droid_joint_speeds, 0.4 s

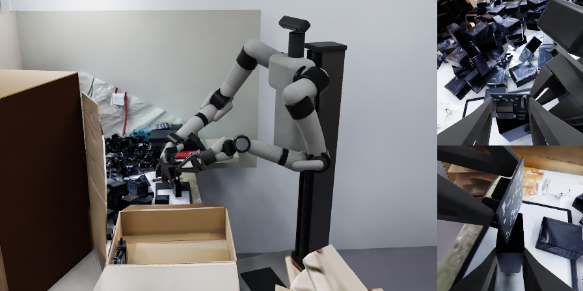R joints -24 23 -39 -68 14 -14 -61, 475 29 47, -3 93 -38, 100 4 1, 23. L joints 26 16 -27 -138 -21 41 1, 460 44 117, 91 -20 -36, -29 -93 -23, 34. Camera 910 1701 831, -32 -88 -34, -94 34 0

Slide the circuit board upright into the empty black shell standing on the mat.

[0.14, 0.33, -0.20, -0.58, 0.19, 0.29, 0.75, 0.87, 0.06, -0.07, 0.01, 0.03, -0.10, -0.05, -0.07, 0.74]
